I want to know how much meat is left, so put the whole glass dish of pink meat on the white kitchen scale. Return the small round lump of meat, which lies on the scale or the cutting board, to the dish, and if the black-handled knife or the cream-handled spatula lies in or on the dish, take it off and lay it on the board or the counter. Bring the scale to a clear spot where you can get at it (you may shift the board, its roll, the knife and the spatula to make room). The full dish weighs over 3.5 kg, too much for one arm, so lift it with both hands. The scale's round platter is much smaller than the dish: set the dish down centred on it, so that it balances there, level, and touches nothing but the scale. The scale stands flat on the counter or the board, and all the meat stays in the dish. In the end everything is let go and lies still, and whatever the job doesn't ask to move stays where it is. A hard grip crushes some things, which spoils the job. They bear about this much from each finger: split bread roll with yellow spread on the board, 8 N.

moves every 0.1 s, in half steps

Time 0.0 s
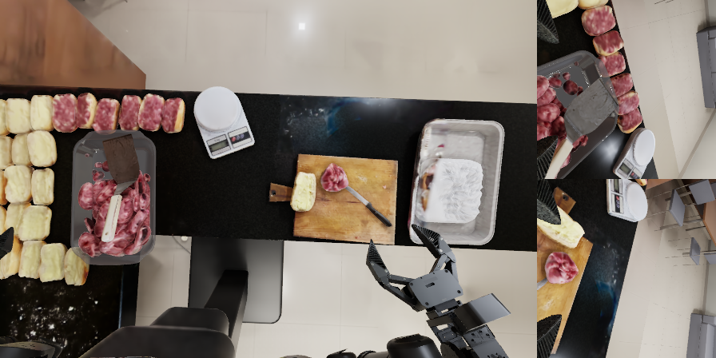C587 R564632231472557577594501533095e547645136 L347637238536559572590499456095e355646141

R499502504e500502503
R493504516502498504500e502504510
R487508531503494511500e501508520
R477512547506492517500e502512532
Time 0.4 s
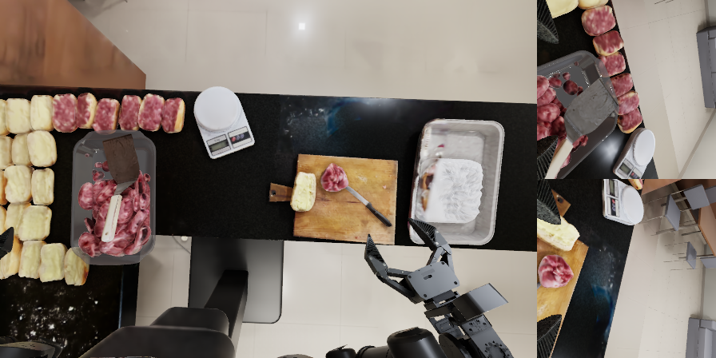C587 R562634236467554577593506536095e548646139 L347637238536559572590499456095e355646141

R468514563508490521500e501516542
R455516576508488524500e502518554
R446518589505484527500e503516564
R431516600505482530500e503514572
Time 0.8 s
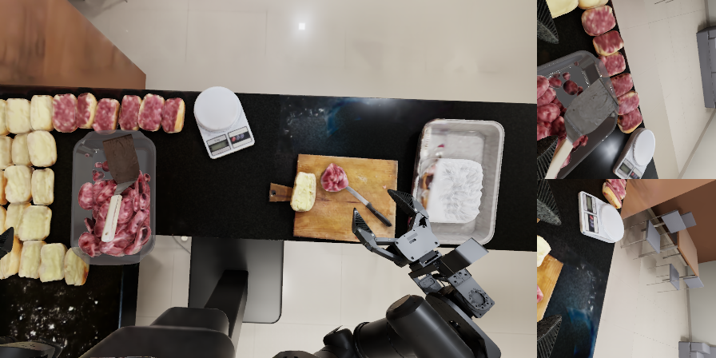C587 R553638252452544576587520544095e548649150 L347637238536559572590499456095e355646141

R415514607505480530500e501514578
R400510609502478530500e500510585
R386506609499476530500e500504591
R373504605495476528500e498498595
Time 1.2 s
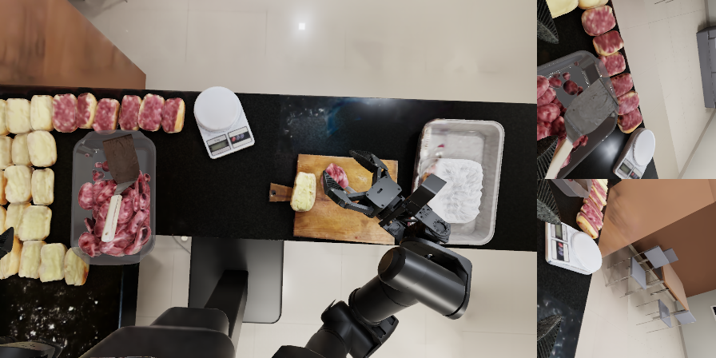C587 R532641274433531567574538556095e548650167 L347637238536559572590499456095e355646141

R360506599492474526500e497492596
R351504590489474520500e497484599
R349506578486474515500e497478599
R349510564483474509500e496470598
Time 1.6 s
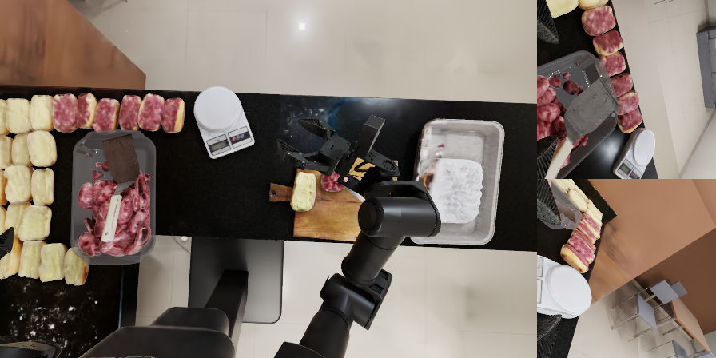C587 R502644291418527551557553563095e547647186 L347637238536559572590499456095e355646141

R354518552480476503500e494464594
R367524539477480498500e494456591
R382530529477482492500e494452585
R402540520474486487500e494446579
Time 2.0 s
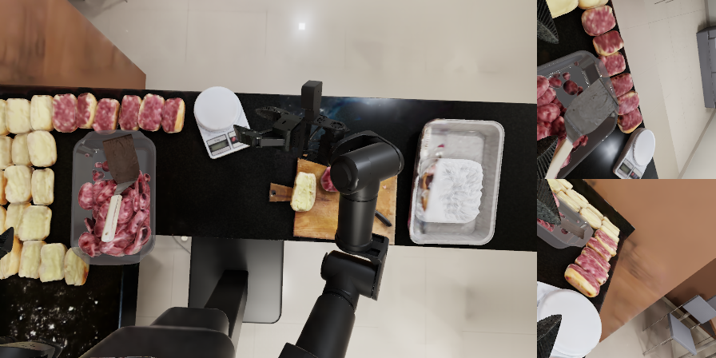C587 R475651298413536534550563560095e546639203 L347637238536559572590499456095e355646141

R424546513475490482500e494442574
R448552511477492478500e495442567
R471554511478496474500e495440561
R492552512481500471500e496438554
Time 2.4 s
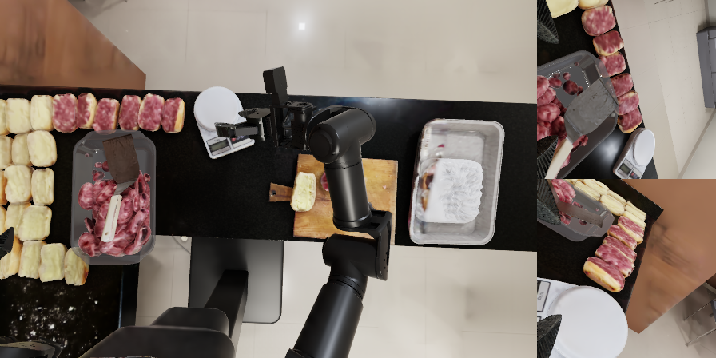C587 R465663299419554523558564551095e544628215 L347637238536559572590499456095e355646141

R513550512481504471500e497440547
R530548515484506471500e497444538
R543540516486508471500e497448533
R549532516488510472500e498452528
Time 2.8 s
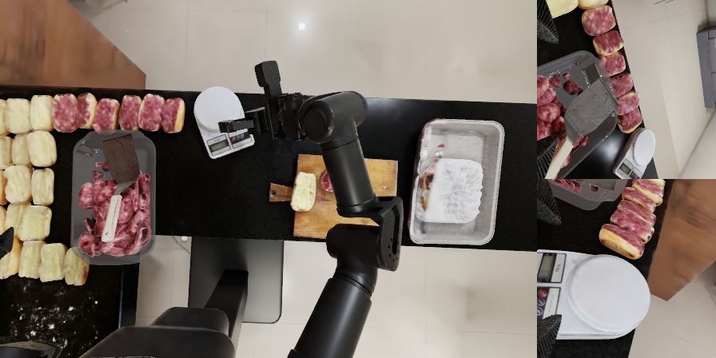C587 R469672301431570519570558541095e544619222 L347637238536559572590499456095e355646141

R551524516489510476500e498456523
R550518514492508479500e499462518
R544512511494508483500e499470513
R533508509497506489500e500478508
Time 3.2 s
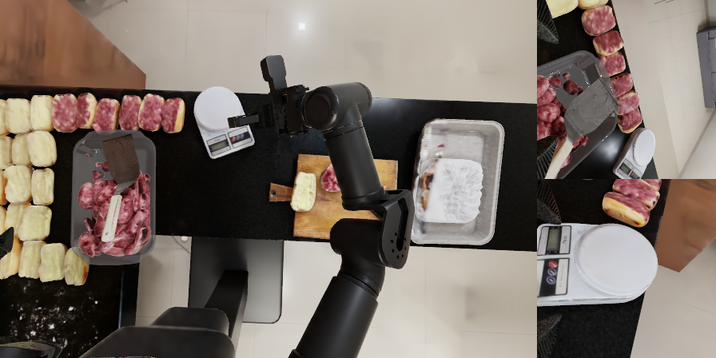C587 R479676303444581518581548532095e544611226 L347637238536559572590499456095e355646141

R520504505498504493500e500486506
R510502504e500494503
R503500503
hold
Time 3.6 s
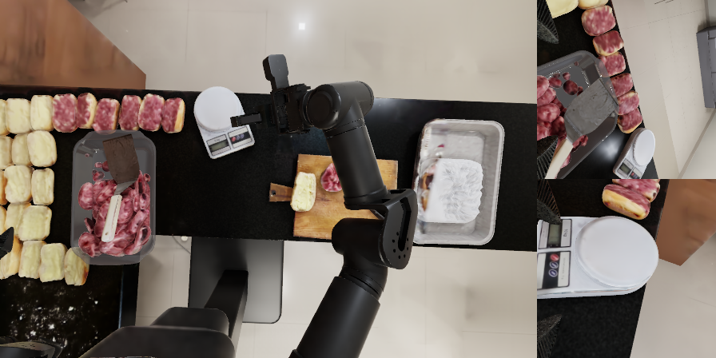C587 R481677304446582518583547531095e544610226 L347637238536559572590499456095e355646141

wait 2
L500500503e500502503
L503504511501504501500e500504508
L509508525503508503500e500508517
L512510539504512504500e499512527
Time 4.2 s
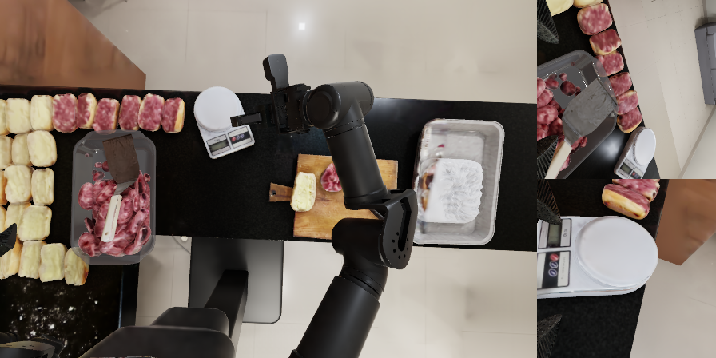C587 R481677304447582519583547531095e544610226 L348638242538559572588501453095e355648144

L518512553507516507500e500514538
L526516563509520508500e501516545
L536518573507522510500e501518551
L545520584510526512500e500516561
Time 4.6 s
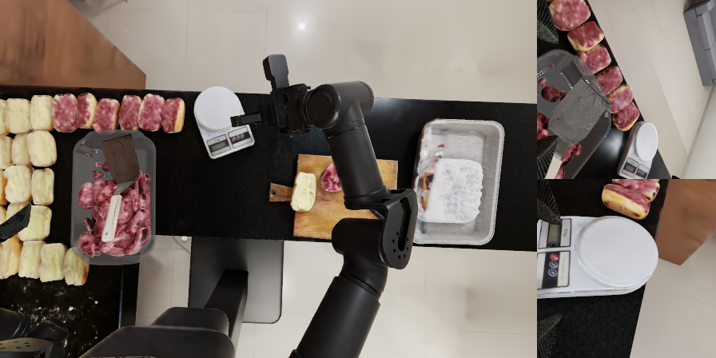C587 R481677304447582519583547531095e544610226 L353641255543558569580510441095e355651153

L561520593513532515500e505516565
L572520596512534517500e505514571
L586518598513536521500e505510576
L600518598516538524500e508508576
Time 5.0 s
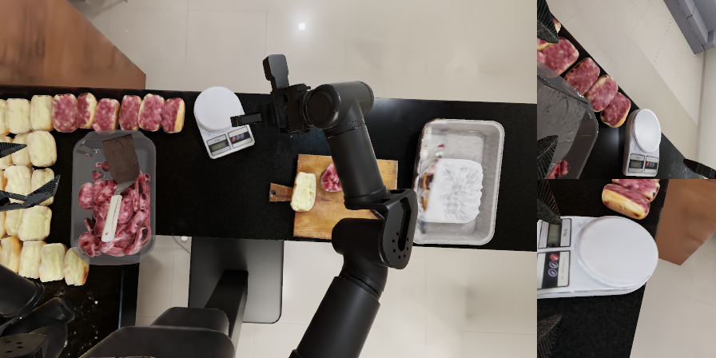C587 R481677304447582519583547531095e544610226 L368645274551558564561527426095e356653167

L614520594516542526500e509504578
L624520587518544528500e508498579
L634522577519546532500e509494578
L639526565519548535500e511490576
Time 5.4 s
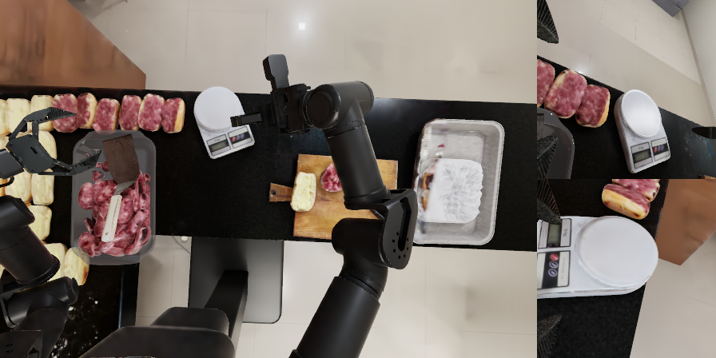C587 R481677304447582519583547531095e544610226 L393650291556562555527548417095e358653182

L643528553521550536500e511486576
L640534539521550536500e509482572
L637540524519552538500e510480568
L625548511518552539500e510478565
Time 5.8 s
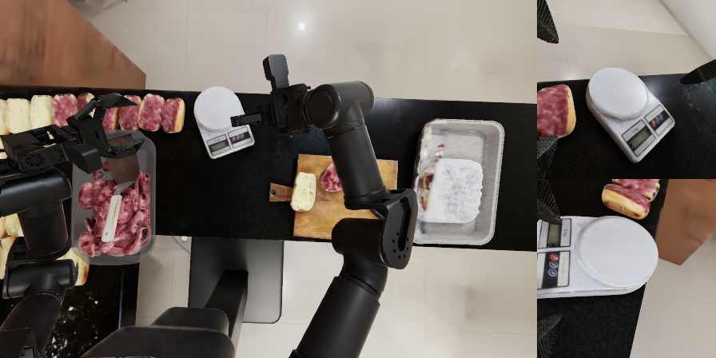C587 R481677304447582519583547531095e544610226 L421658298557570544482562424095e360650196

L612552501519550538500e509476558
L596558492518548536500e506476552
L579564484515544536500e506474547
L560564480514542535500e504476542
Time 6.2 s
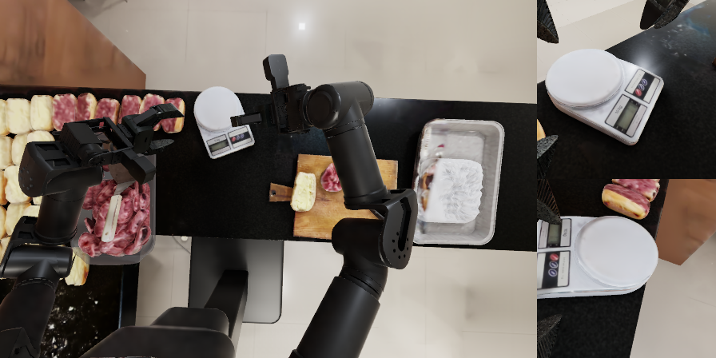C587 R481677304447582519583547531095e544610226 L439668297552578536448562442095e361646205

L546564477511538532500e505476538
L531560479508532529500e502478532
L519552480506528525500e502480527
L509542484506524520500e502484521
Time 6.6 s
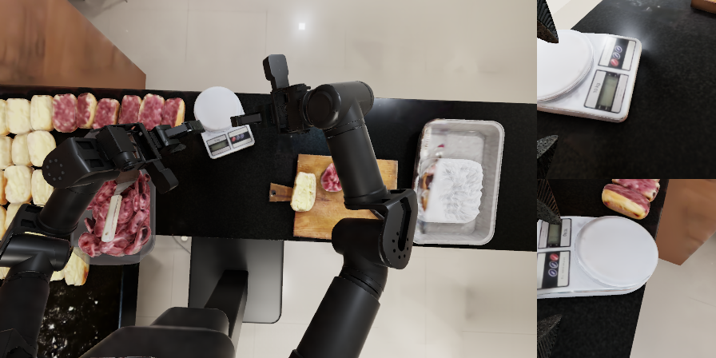C587 R481677304447582519583547531095e544610226 L447681291543586529422551463095e362641212

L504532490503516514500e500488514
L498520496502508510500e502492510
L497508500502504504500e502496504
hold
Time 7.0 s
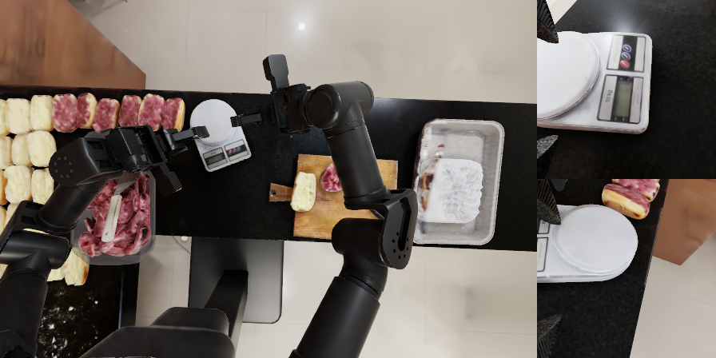C587 R481677304447582519583547531095e544610226 L447684290540587528418547469095e362640213

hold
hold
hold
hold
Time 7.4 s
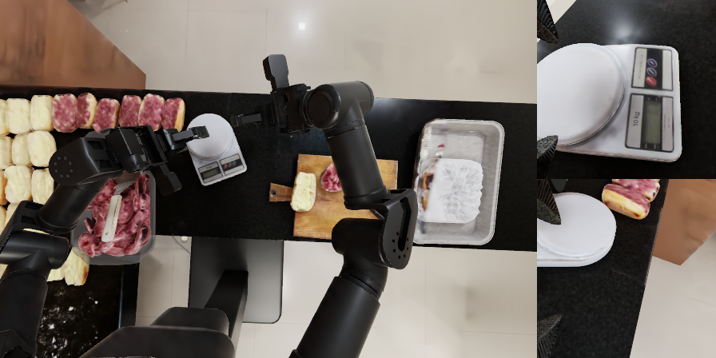C587 R481677304447582519583547531095e544610226 L447685290540588528418547469095e362640213

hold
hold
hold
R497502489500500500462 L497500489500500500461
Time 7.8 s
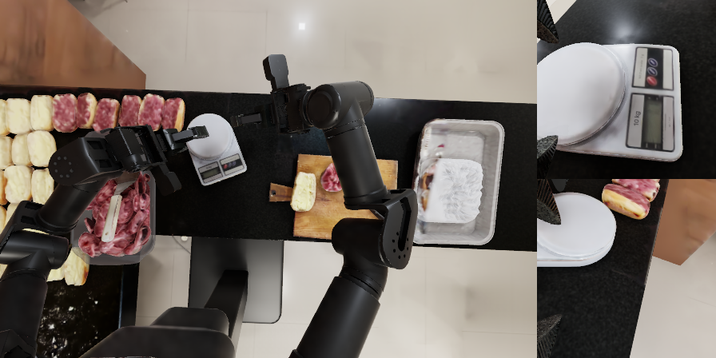C587 R481677304447582519583547531093e544610226 L447685290540587528418547469093e362640213

R494506478500500500462 L495500479500500500461
R493512469499500501466 L494502472500500500465
R498512476499500501481 L495502479500500500480
R498510476500500500495e521500487 L494502478499500501494
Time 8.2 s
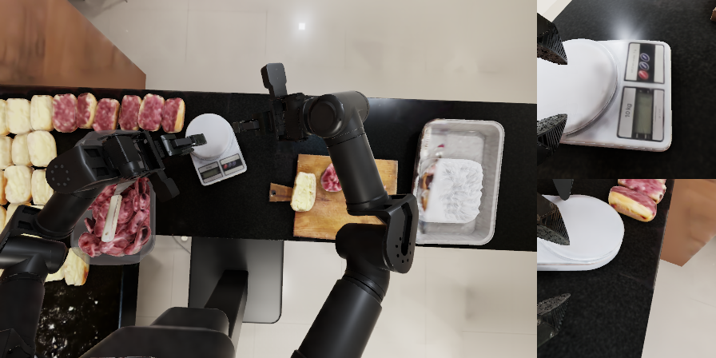C587 R480678299446582519583547531057e547613223 L445685286539588528417547469057e360641210

R495510473e522498485 L495502473
R499514469 L495502470
R498512473 L495502473
R494512472 L494502475
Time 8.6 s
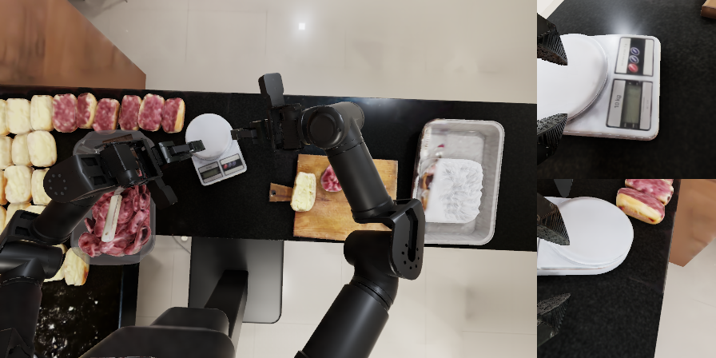C587 R479680294447582519583546531057e551614219 L444685281539588528417547469056e357641207

R494510472 L495502473
R495512470 L494502472
R496512472 L495502473
R498508482 L497502483
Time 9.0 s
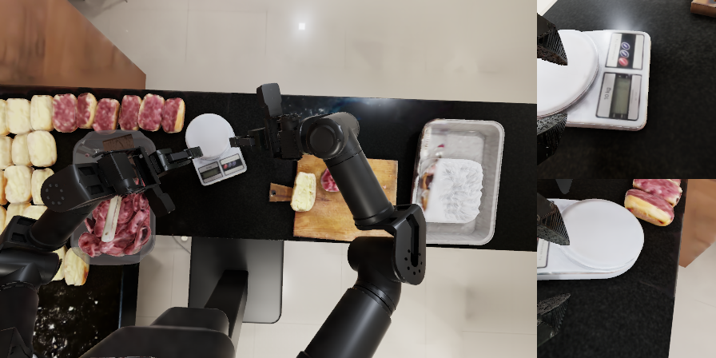C587 R478681290447582519583546531057e554616216 L443685277539588528417547469056e355642204

R498506484 L498502484
R497504483 L497502483
R495506482 L495502482
R497508483 L497502483
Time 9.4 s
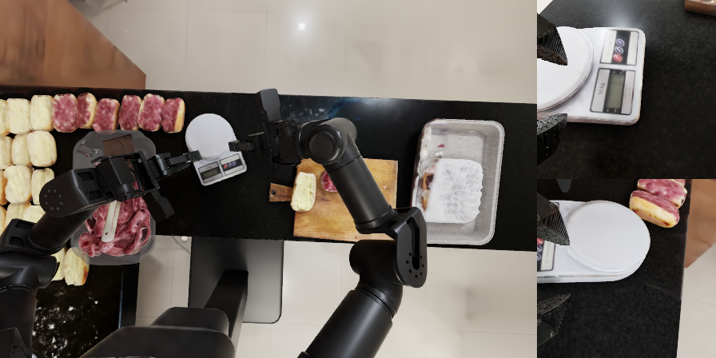C587 R477682287447582519583547531057e555617214 L442685274539588528417547469056e353642201

R497506483 L497500483
R498506484 L498502484
R497506486 L497502486
R498504490 L500502492
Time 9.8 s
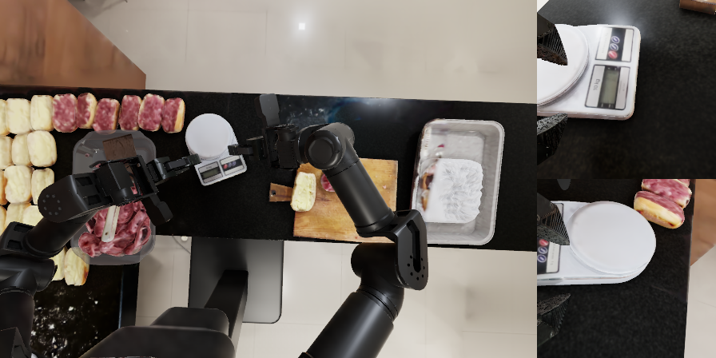C587 R476683284447582519583547531057e556618213 L441685272539588528417547469056e352642200

R498502490 L500500492
R500502492 L500500492
R498504490 L498500490
R498504490 L498500490
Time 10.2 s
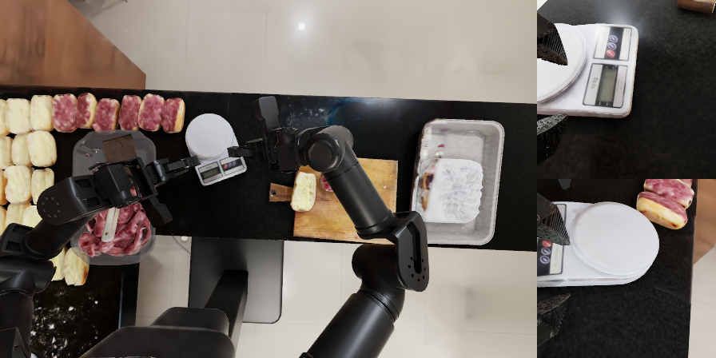C587 R476684283447582519583547531057e557619212 L441685270539588528417547469056e351642199

R498502490 L498500490
R498502493 L500502492
R498502493 L498502493
R498502493 L500500494
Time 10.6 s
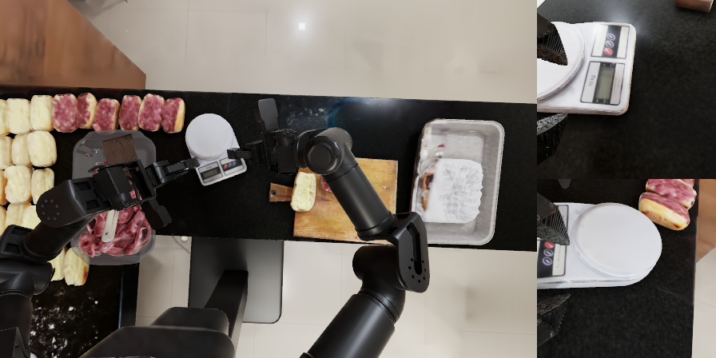C587 R475684282447582519583547531057e557619211 L441685269539588528417547469056e350642198

R498502493 L500500494
R498502493 L501500493
R498502493 L500500492
R501502493 L498500493
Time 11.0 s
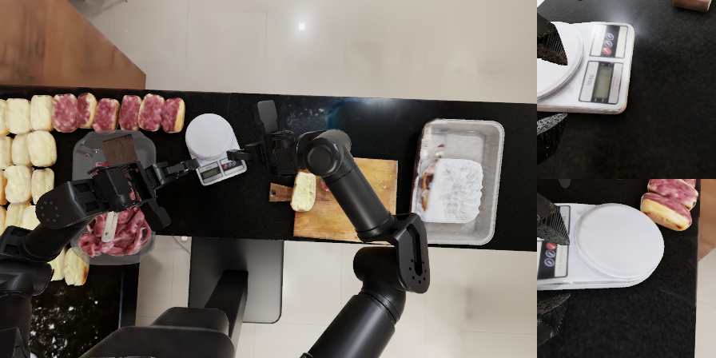C587 R475684281447582519583547531057e557619211 L441685268539588528417547469056e350642197

R501502493 L500502494
R500502494 L501500493
R498502493 L501500493
R498502493 L498500493
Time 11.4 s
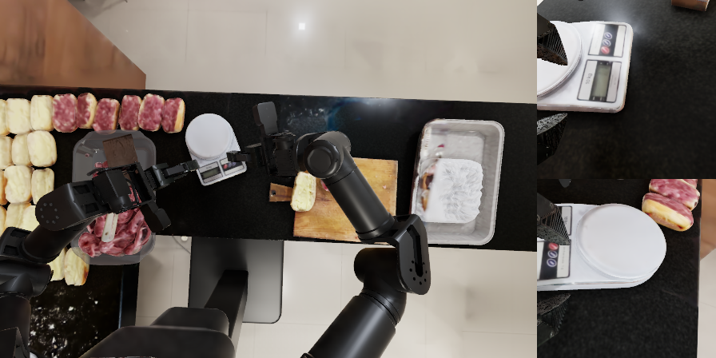C587 R475685280447582519583547531057e558620210 L440685268539588528417547469056e350642197

R498502493 L500500494
R498502496 L501500496
hold
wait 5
R497510497 L504512501
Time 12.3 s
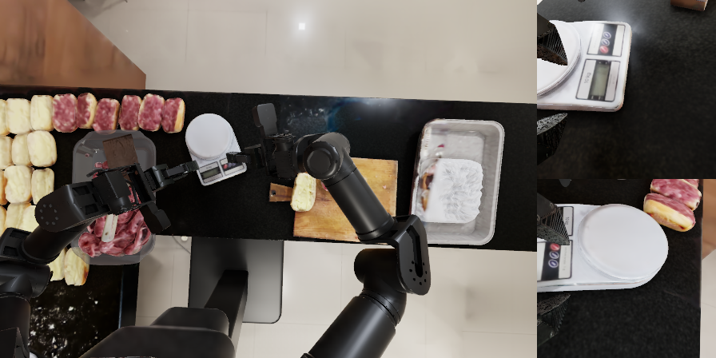C587 R475685279447582519583547531057e558620209 L440685267539588528417547469056e349642196

R494522495 L507522501
R491530492 L513530498
R487530490 L513530498
R486528492 L513532498
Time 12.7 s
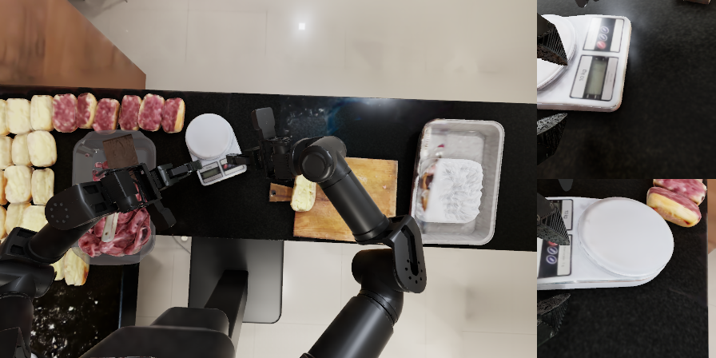C587 R474690279447582519583546531057e557622209 L442690268539588528417547469056e351643196

R487528493 L513532498
R488530492 L513532498
R493520493 L508520497
R488512492 L513510498
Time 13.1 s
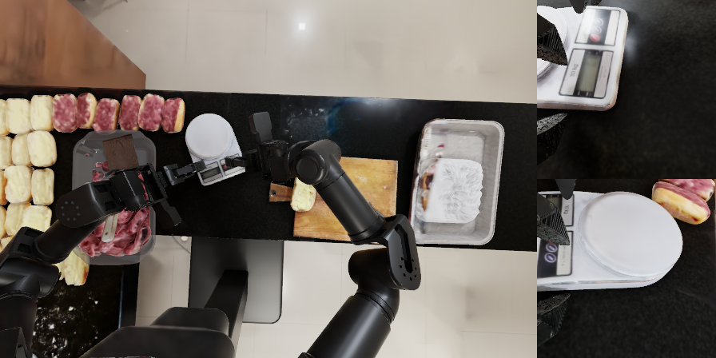C587 R472694278447582519583547531057e556624208 L443695268539588528417547469056e353645196

R483508495 L518506504
R480506492 L521504504
R479502491 L519502507
R481500491 L520500505
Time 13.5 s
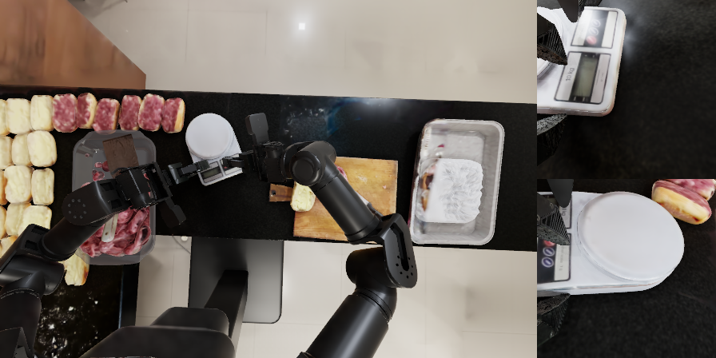C587 R470695278448583520584545530057e555625208 L445696269538588528417546468057e355646197

R478500488 L523500505
R480494484 L521492501501502496500
R482488481496498504500 L523486497501504496500
R489486471496502504500 L527486489501508496500
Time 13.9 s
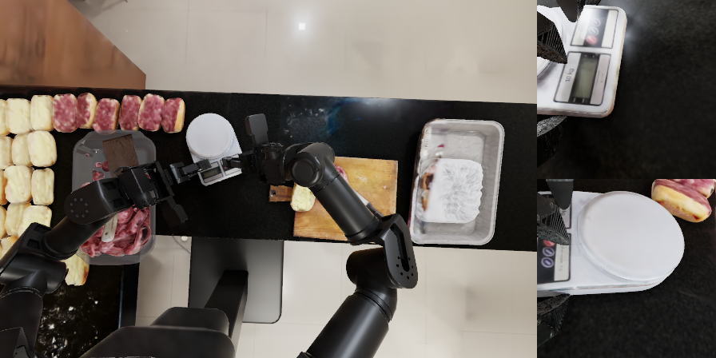C587 R471695277449584521585544529057e556625208 L446696269537589527416545469059e356646198

R492488465497504506500 L531484482500512494500
R489492468497502506500 L528486485500510494507
R491494466497502506500 L527488487503508494500
R492494462497504506500 L529488484503510494500
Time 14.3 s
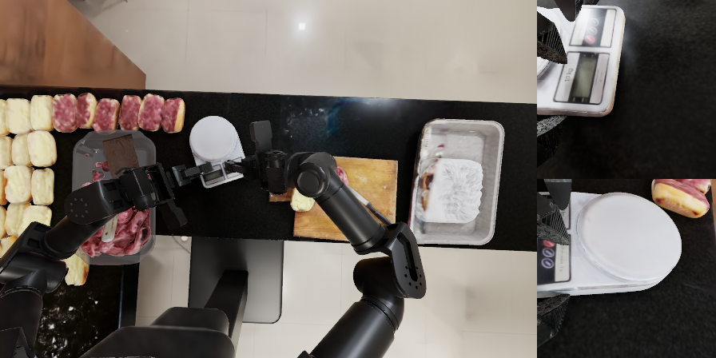C587 R473694274450583524586544525058e560625203 L448695267539589525415545473059e356646199

R489496465497502506500 L527490487501510496500
R489496465497502506500 L527490487501510496500
R490494463497504506500 L529490484501510496500
R489496468496502504500 L527490487500508494500
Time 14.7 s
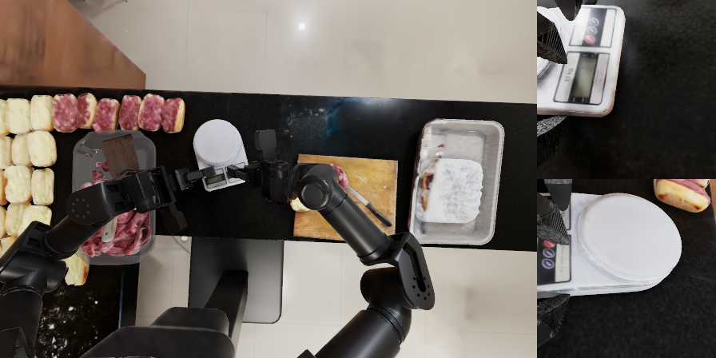C587 R475694270452583527587544520058e564625198 L450695264540589523413545477059e356646199

R491498466496502504500 L528488485500510494500
R492494465497504506500 L531488482501512496500
R489496468497502506500 L528490485501508496500
R489496468497502506500 L528490485500508494500
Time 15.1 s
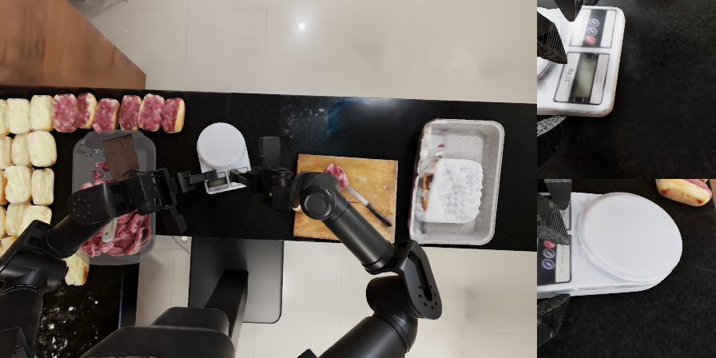C587 R477694266453583529588544516058e566624193 L452695262541589521412545481059e357646200

R492496465497504506500 L531488482500512494500
R491496469497502506500 L528490485501510496500
R492498468497502506500 L529492486501508496500
R493500466497504506500 L531494482500510494500
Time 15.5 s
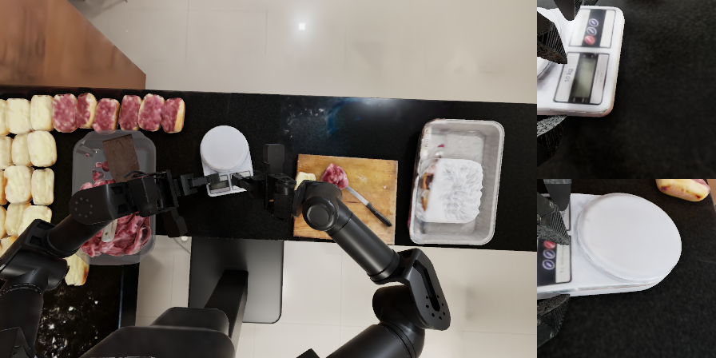C587 R479694263454583531589545512058e569623189 L454695259542589519412544486059e357646200

R491500469 L528492485500510494500
R488502472499502504500 L527494487500508494500
R491504472499504504500 L528496485501508493500
R499506475 L517498485500508494500
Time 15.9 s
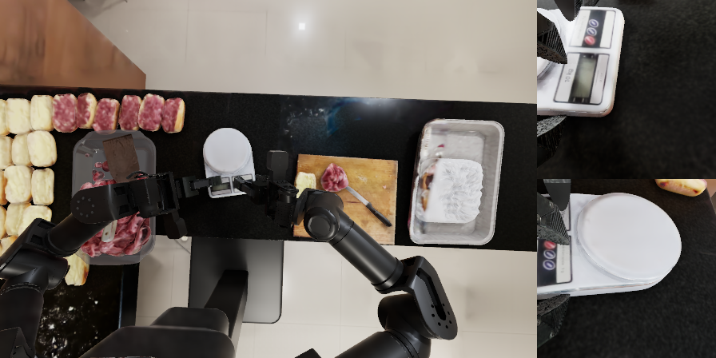C587 R481694261455582534589545508058e571622185 L455695258543589518411545490059e357645201

R506506479496496504500 L502498486500506494500
R512498484496496502500 L493492487
R520490491 L484484491
R516488501 L486486498
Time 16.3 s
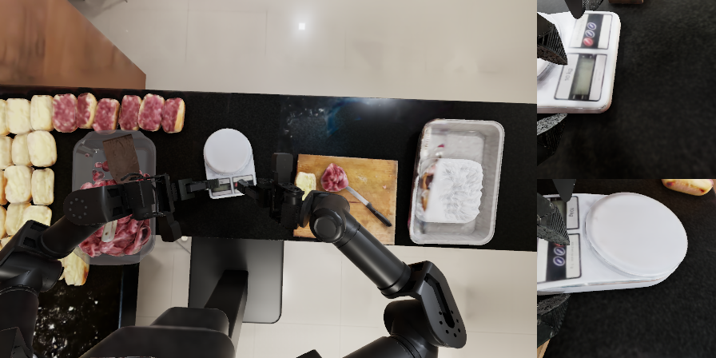C587 R483694258453583531588547509057e573619184 L454693256545587517412547491056e354644200

R511480503 L487482499
R508474500 L490476496
R511470505 L489472500500500500514
R511472505 L490472502
